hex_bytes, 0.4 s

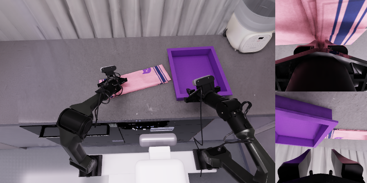R 253 647 377, -22 65 72, -94 4 -33, 45. L -164 781 517, -20 76 62, -97 -4 -26, 12. Camera 817, -2 87 50, 100 2 0

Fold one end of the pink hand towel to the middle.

6149AEB325049A850E78C6D99CC68795384564BFFF
